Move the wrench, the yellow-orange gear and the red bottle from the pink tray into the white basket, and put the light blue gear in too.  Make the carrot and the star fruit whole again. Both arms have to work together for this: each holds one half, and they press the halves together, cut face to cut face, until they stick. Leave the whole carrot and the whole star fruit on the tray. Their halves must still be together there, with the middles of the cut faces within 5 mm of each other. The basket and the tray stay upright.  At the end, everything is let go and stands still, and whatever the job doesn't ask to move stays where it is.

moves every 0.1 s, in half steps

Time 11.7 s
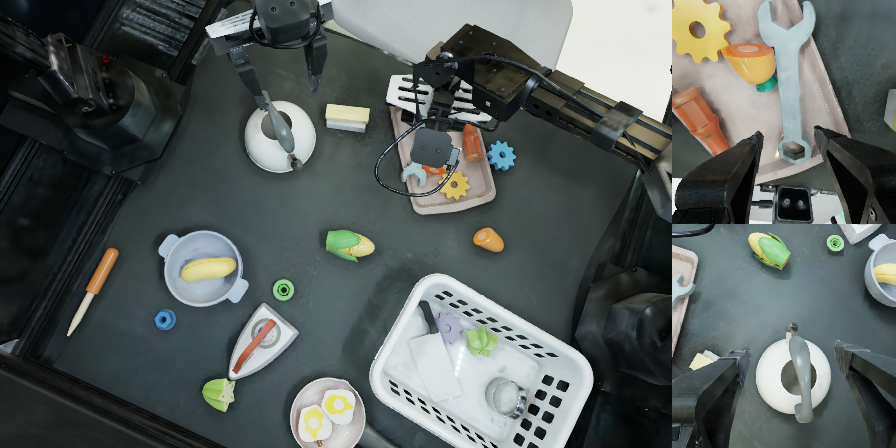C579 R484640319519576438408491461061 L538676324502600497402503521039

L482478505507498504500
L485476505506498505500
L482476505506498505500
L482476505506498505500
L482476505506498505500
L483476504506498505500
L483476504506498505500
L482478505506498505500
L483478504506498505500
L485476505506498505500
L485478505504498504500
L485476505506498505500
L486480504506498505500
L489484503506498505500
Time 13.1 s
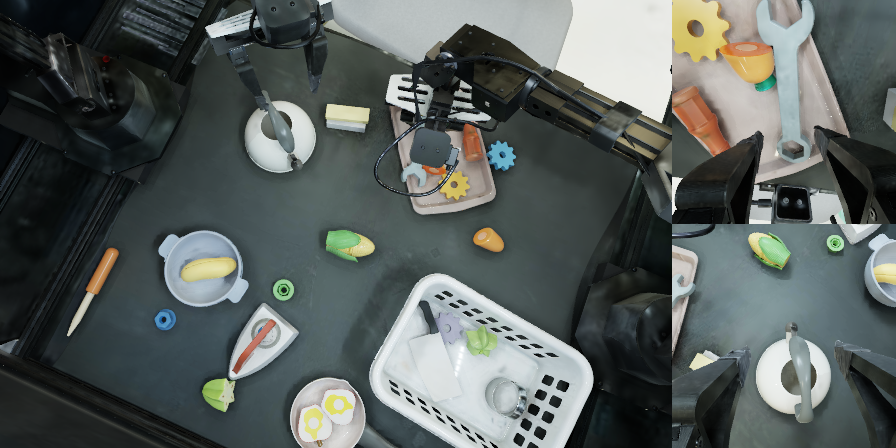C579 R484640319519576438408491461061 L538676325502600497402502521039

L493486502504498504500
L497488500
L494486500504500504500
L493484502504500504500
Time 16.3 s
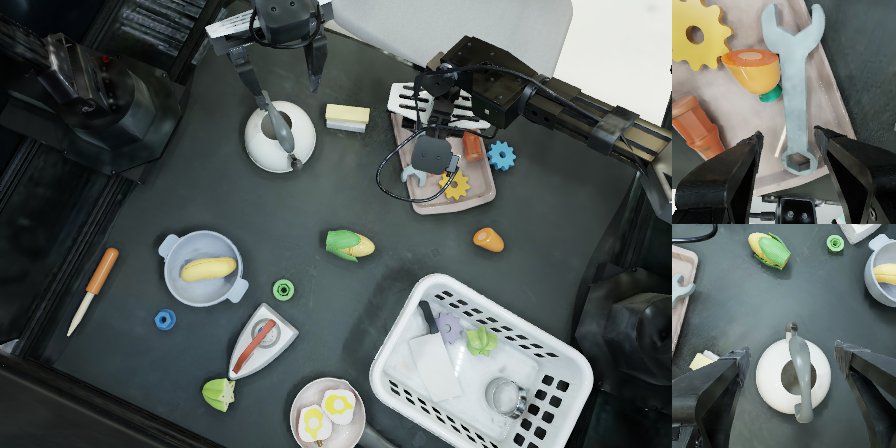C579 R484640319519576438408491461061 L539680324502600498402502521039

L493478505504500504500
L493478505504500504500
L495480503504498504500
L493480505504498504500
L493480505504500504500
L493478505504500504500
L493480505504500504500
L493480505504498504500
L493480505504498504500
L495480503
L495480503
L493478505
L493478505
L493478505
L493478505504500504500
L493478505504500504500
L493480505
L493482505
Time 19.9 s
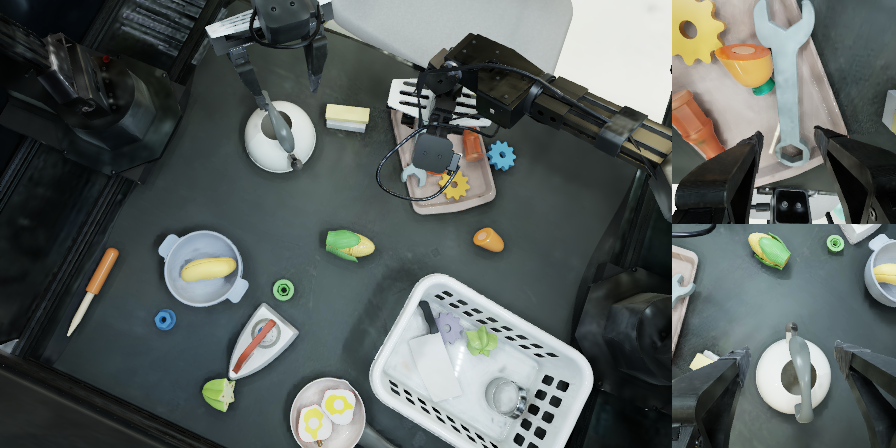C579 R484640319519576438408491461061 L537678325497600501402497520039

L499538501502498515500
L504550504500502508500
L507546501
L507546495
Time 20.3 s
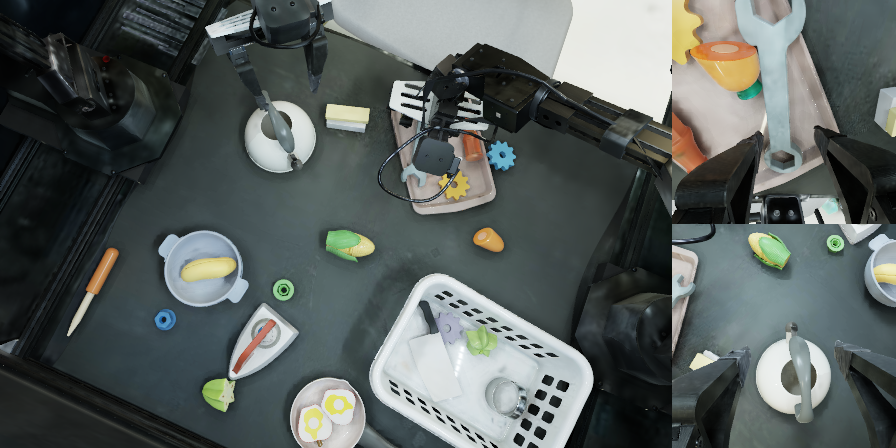C579 R484640319519576438408491461061 L536681326490599504403490520039

L509544490496500496462
L509536490496500496462
L511530488494500495477
L511528488493500496500
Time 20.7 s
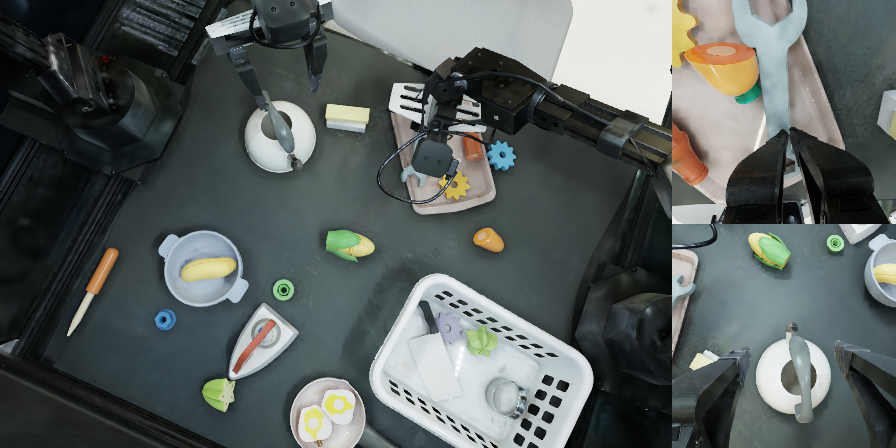C579 R484640319519576438408491461061 L536683326489599504403489520000

L511528491494500495500
L509528490494500495500
L509528490494500495500
L508524491496500496500
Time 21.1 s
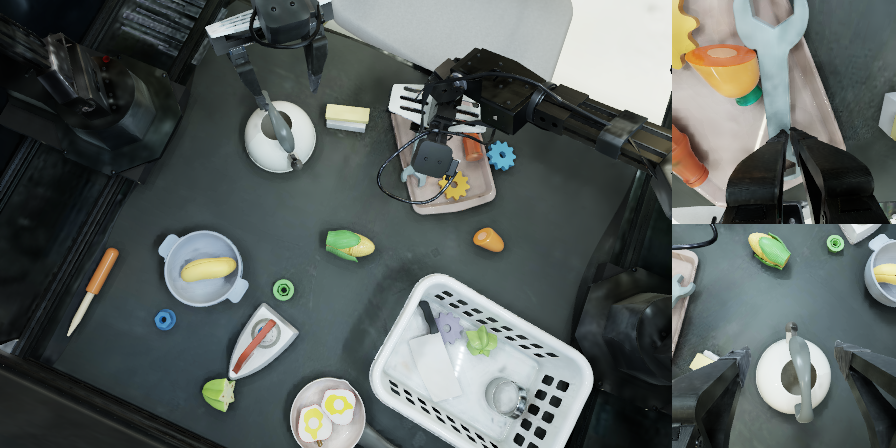C579 R484640319519576438408491461061 L536683326490599504403489520000

L508524491496500496500
L508524491496500496500
L509524490496500496500
L509526490496500496500
L509526490494500495500
L505492494497500497500
L500454497500500500500
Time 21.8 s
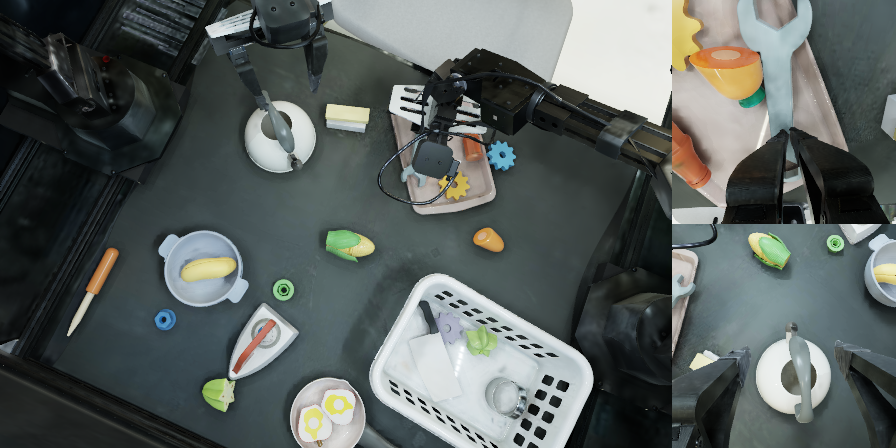C579 R484640319519576438408491461061 L536682326490599503402490520000

L504422471500520506500
L508400446502542510500
L509404414501558511500
L507414399497564513500
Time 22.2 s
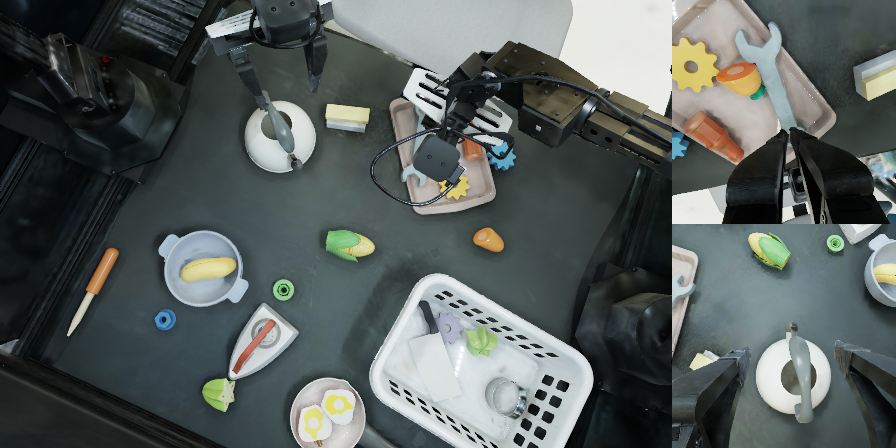C579 R484640319519576438408491461061 L537664317485598509414482547000

L508430400495568514500
L510438405494570516500
L512454406490570518500
L509462406488568519500
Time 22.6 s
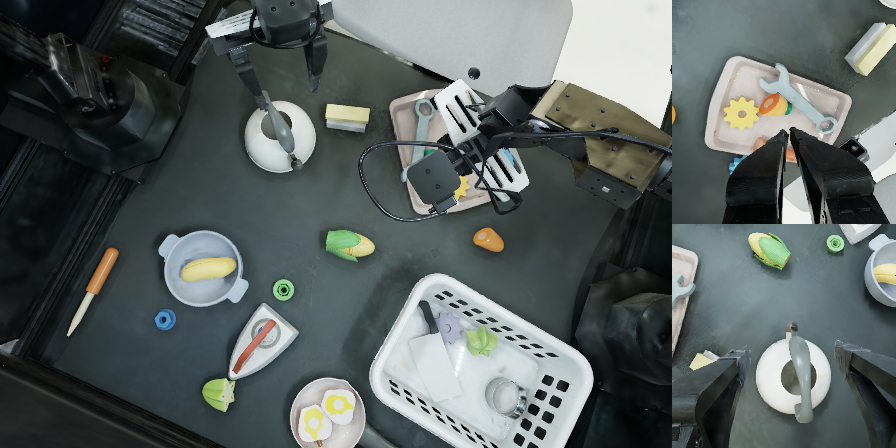C579 R484640319519576438408491461061 L538651303479597513442476578000

L510474405485568516500
L509482403483568517500
L510496399478568515500
L510504396477568514500
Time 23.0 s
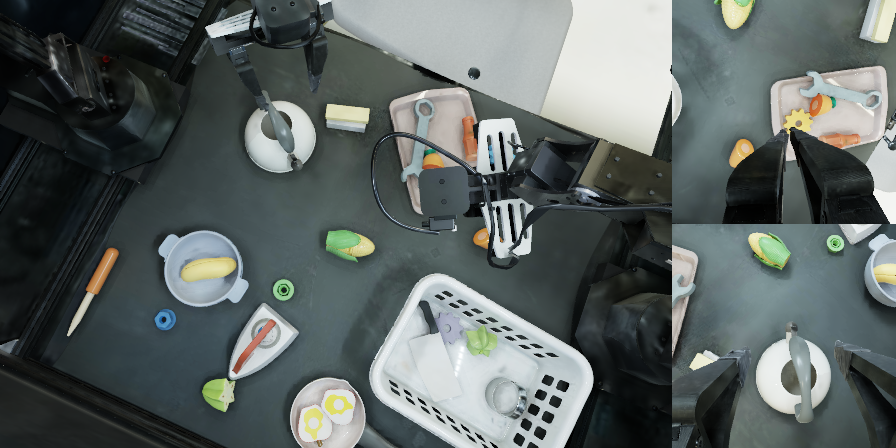C579 R484640319519576438408491461061 L540644284472595515493482598000

L511512389474566511500
L510516383474564511500
L511520376469564510500
L512522372469564510500
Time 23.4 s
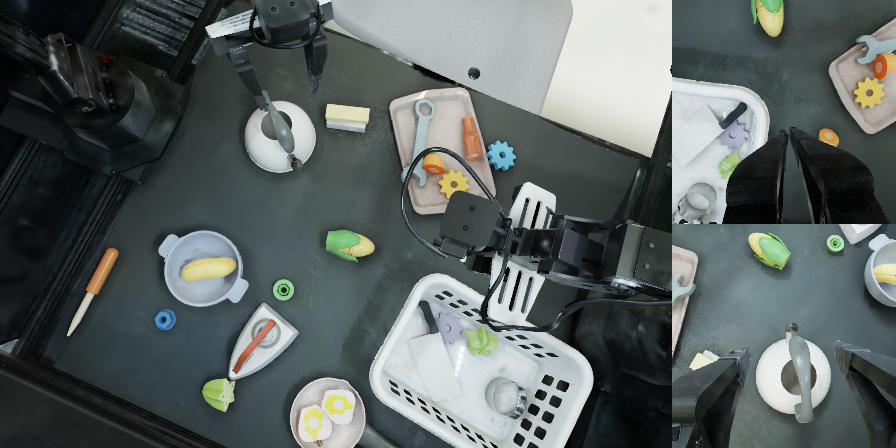C579 R484640319519576438408491461061 L541643266468594512533499594000

L515522363466562508500
L514522355464560508500
L516526353466552502500
L516532356469544499500
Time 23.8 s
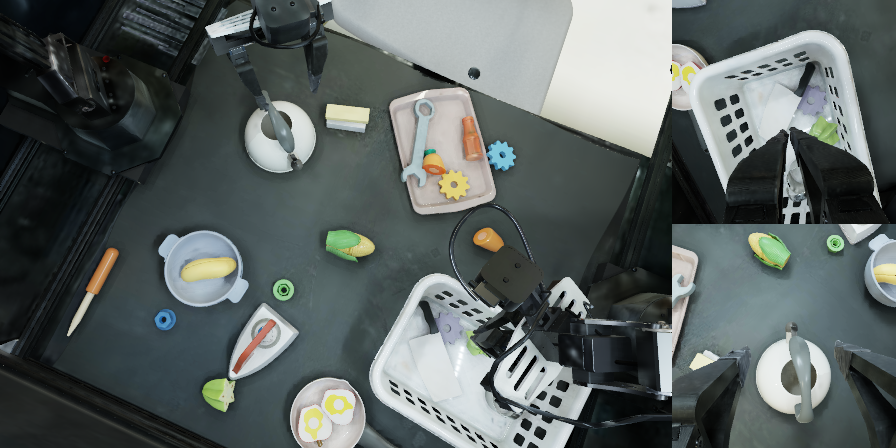C579 R484640319519576438408491461061 L543643238464593503570525567000

L516572389479542481500
L517610421485542465500
L513634464495530466500
L514638491500518476500
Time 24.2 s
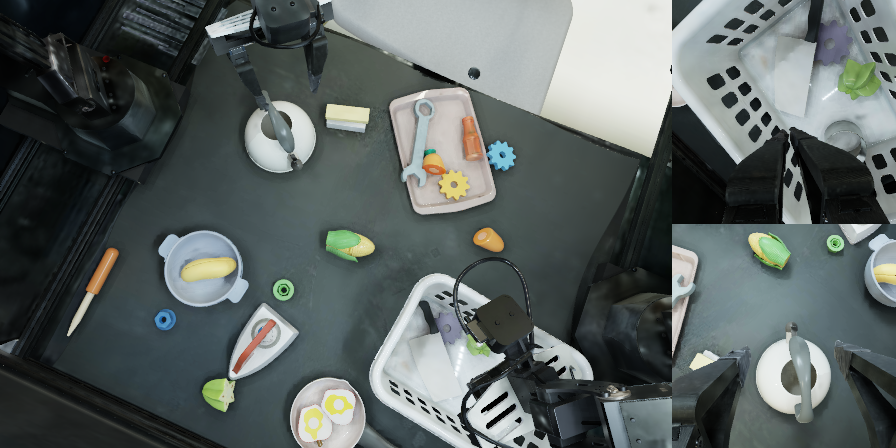C579 R484640319519576438408491461061 L545657225475597500586522545000

L511618502502506486500
L512598505504502490500
L510566504504500493500
L513544503502498491500
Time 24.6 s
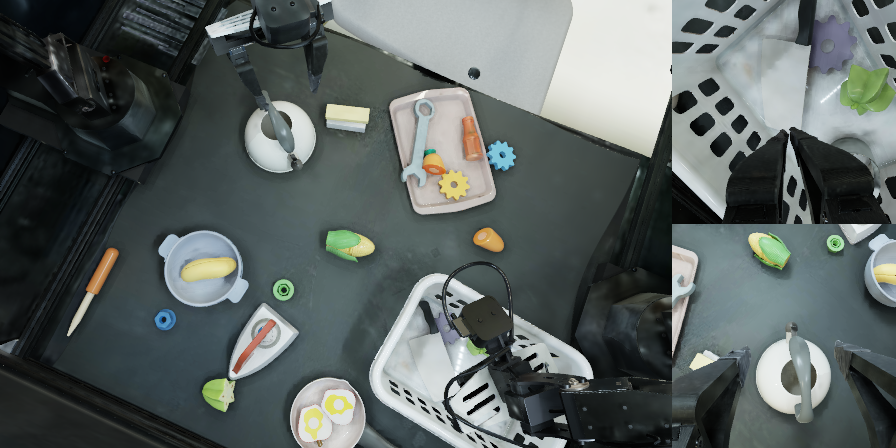C579 R484640319519576438408491461061 L545668225477597501588521543000

L513530501502498491500
L514528502504498490500
L511528502502498491500
L511528502502498491500
L511526502502498491500
L514526502502498491500
L514526502502498491500
L514526502502498491500
L511526502502498491500
L511526502502498491500
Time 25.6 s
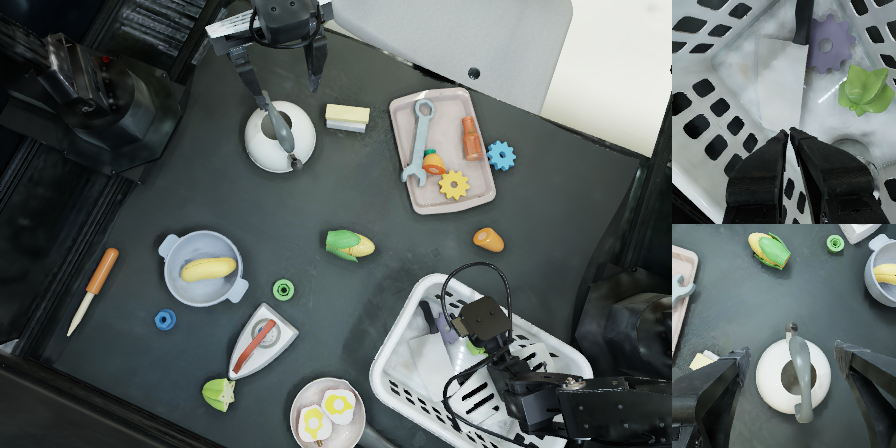C579 R484640319519576438408491461061 L545670225478597501588519543000

L509520502502498494500
L509518502502498494500
L510518501502498494500
L510518501502498494500
L509516502502498494500
L507516501502498494500
L507516501502498494500
L508516500502498494500
L508516500502498494500
L507516501502500494500
L507516501502498494500
L507516501502498494500
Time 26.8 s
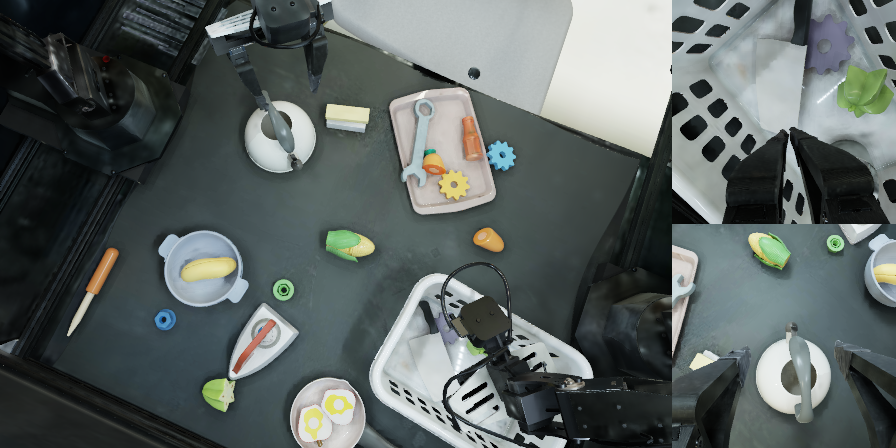C579 R484640319519576438408491461061 L545670225478598502588519544000

L500486500502498494500
L493456499502500494500
L488426508500502503540
L490408518498504511540
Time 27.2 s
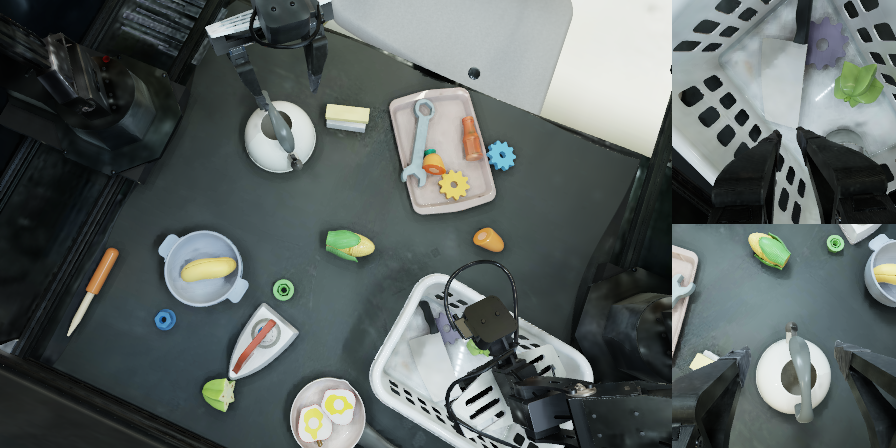C579 R484640319519576438408491461061 L545661225478598502588519543020

L489430552499514510529
L488458586500524506509
L487490620501534496500
L487504638501540487500
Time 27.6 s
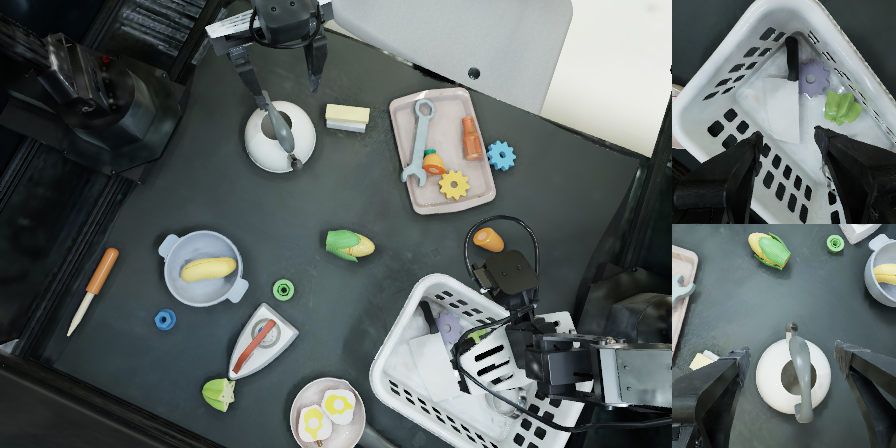C579 R484640319519576438408491461061 L544654240476597505593521529039

L486510648499542483500
L486510651498540485500
L487510649496534486500
L489508648495532488500
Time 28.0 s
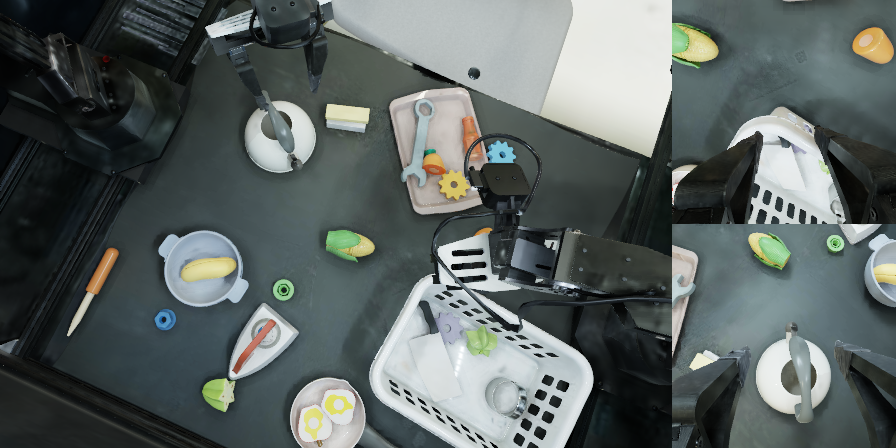C579 R484640319519576438408491461061 L542654266486599508599514507039

L487508649497530489500
L489508651495528490500
L487512649494522492500
L489518648494520492500
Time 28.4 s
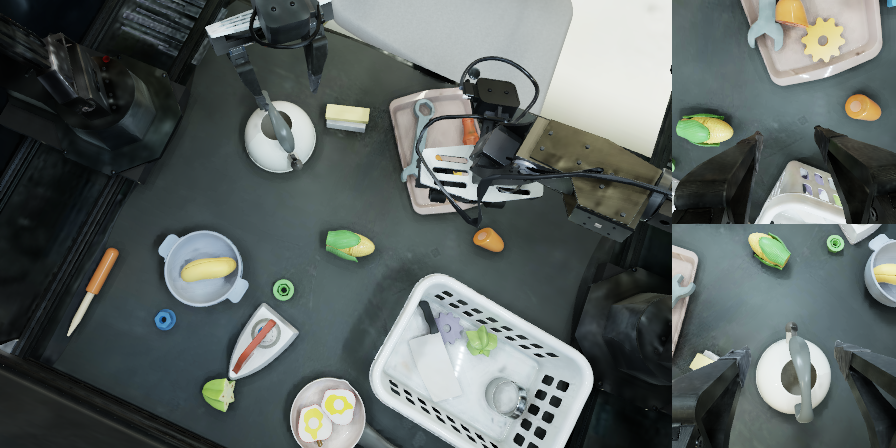C579 R484640319519576438408491461061 L540654289491599508599509492039

L490536644492518491500
L491550639491514492500
L490566625491510492500
L492576611490510491500
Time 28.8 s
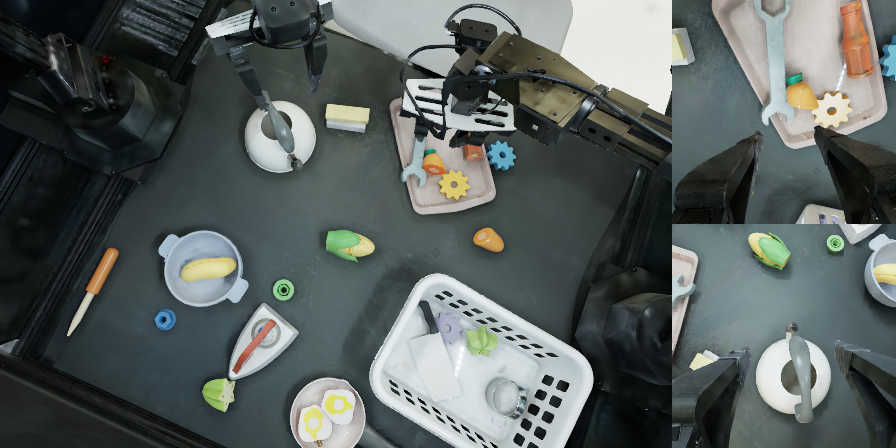C579 R484640319519576438408491461061 L538663315497600503598503483039

L492564578491506492500
L493550553494502495500
L496528529
L498512514
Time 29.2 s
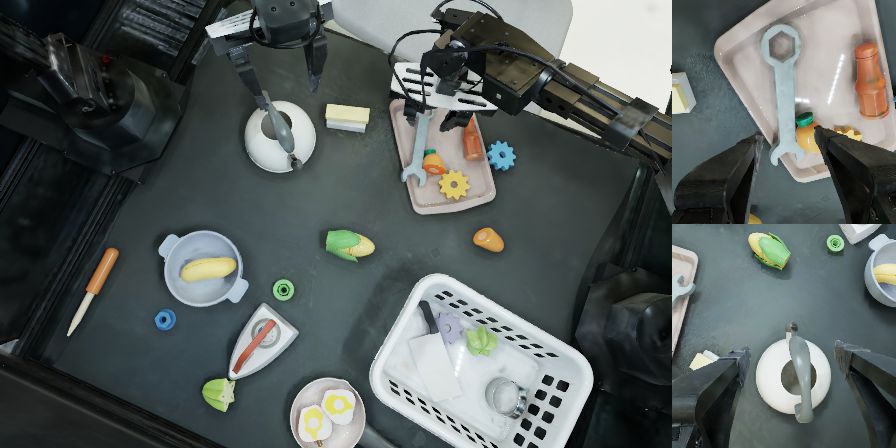C579 R484640319519576438408491461061 L537671323500600499598500481039

L499504507
L499504507
L500504506
L500502506
L500502506
L500502506
L500502506
L500502506
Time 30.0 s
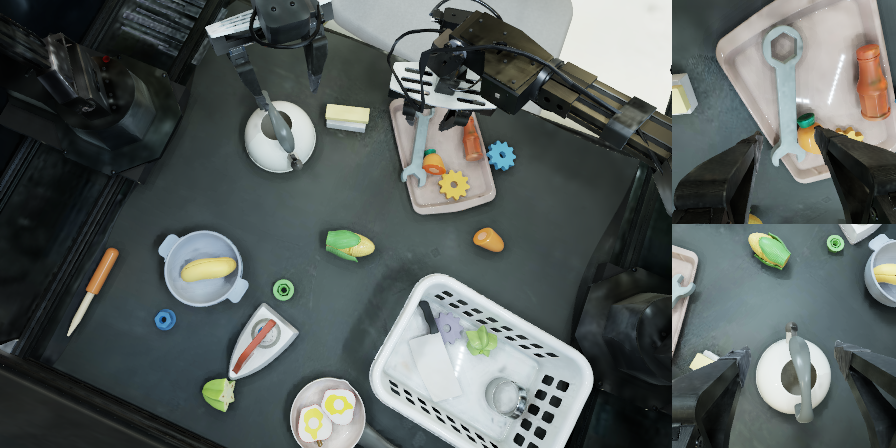C579 R484640319519576438408491461061 L537671323500600499598500481039

L500502506
L502502504
hold
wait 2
L505522497
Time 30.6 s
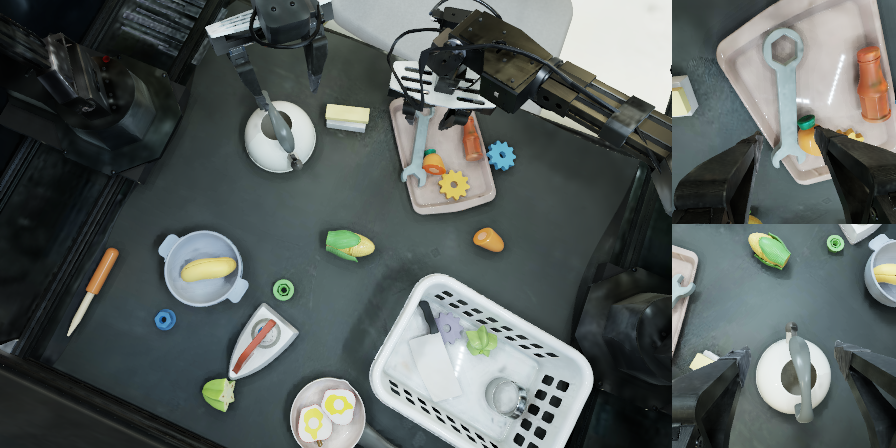C579 R484640319519576438408491461061 L536671324500600500598500481039

L511542494500498503500
L514564491499498504500
L512576489499498504500
L508570491
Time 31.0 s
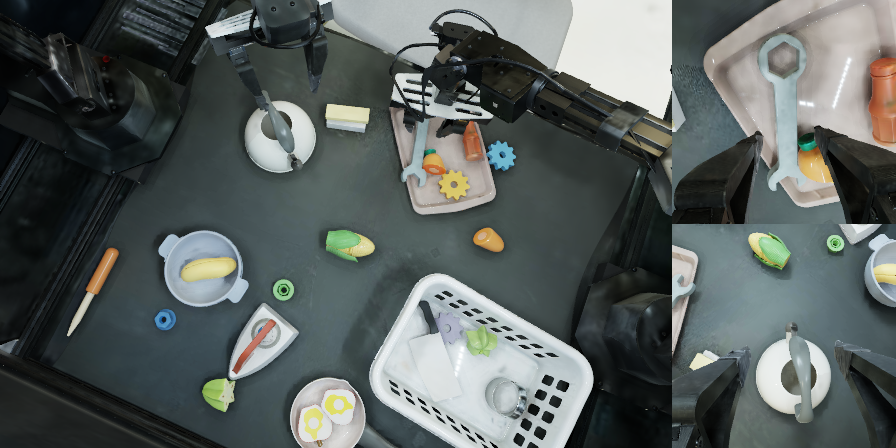C579 R484640319519576438408491461061 L537681324497600501598503482039

L505560491
L502546491
L504538490
L504524490497498497461
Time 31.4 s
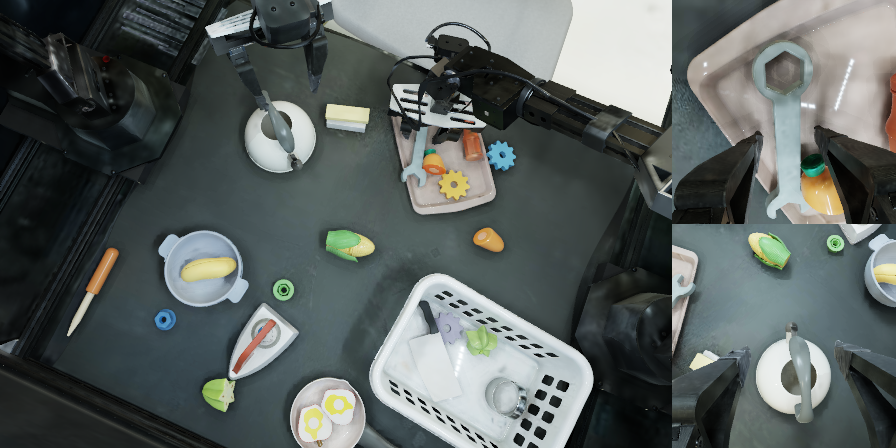C579 R484640319519576438408491461061 L537687324497600501598504482039

L504516490497498497461
L504510490497498497475
L502510491499500499483
L502510491497500500483
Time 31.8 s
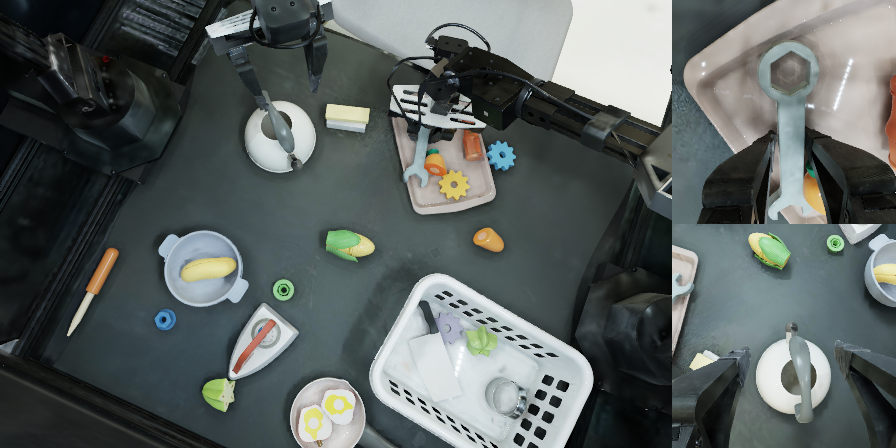C579 R484640319519576438408491461061 L538688324497600500598503483018

L504510490499500499483
L504510490
L504510490
L504512490
L504512490
L502508491
L502510491
L502510491
L502510491
L497478495499498501490
L490446496502498504490
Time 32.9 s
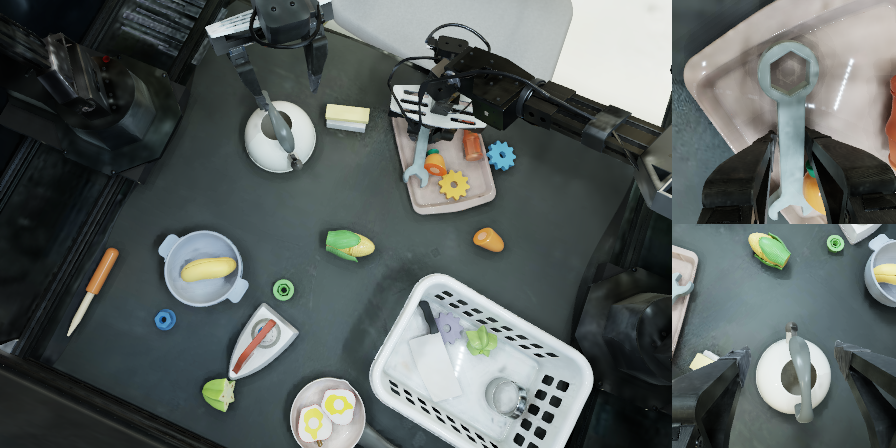C579 R484640319519576438408491461061 L538687323497600500598503483018

L494410471506498505490
L496380451513498506490
L497374417515496508490
L500382395516492506490
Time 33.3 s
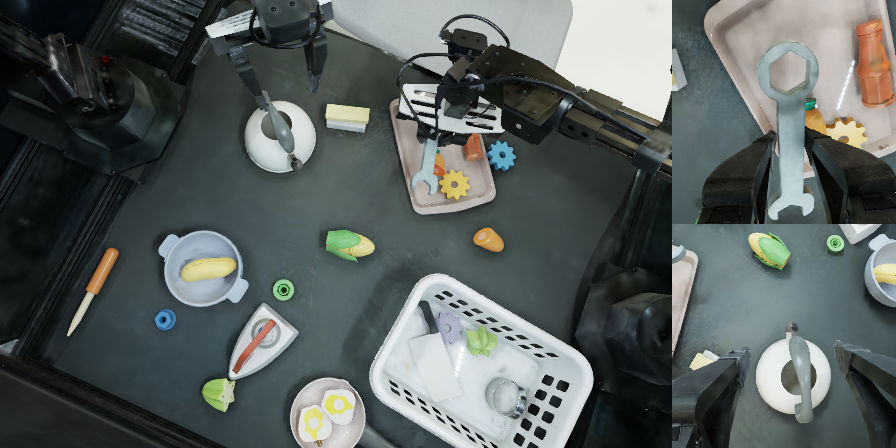C579 R484640319519576438408491461061 L538670315494600505598507484018

L504400381516490506490
L510414372514490505490
L510440362511486502490
L511460355510482501490
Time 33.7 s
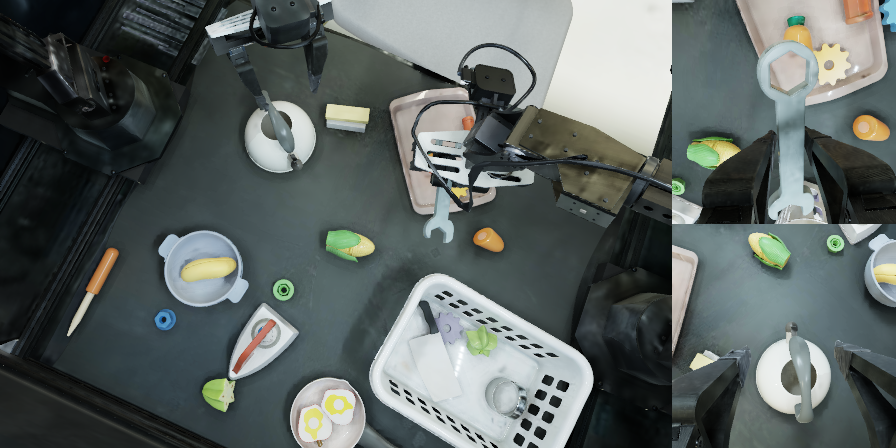C579 R484640319519576438408491461061 L539656292491599513599511490018

L514482349510476498490
L515492350508474497490
L514496352510470498490
L516498353508466500490
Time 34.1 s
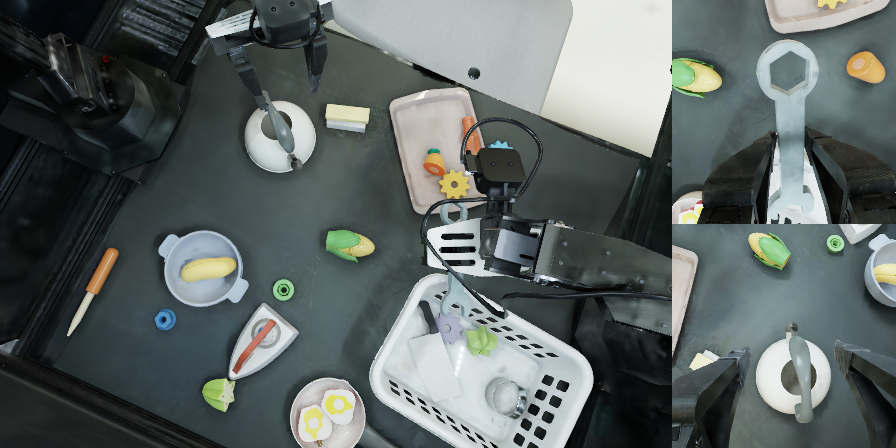C579 R484640319519576438408491461061 L540654266488598516599511507018

L514498352509462502490
L513500353509460502490
L514522367508464494490
L516546383508468485490
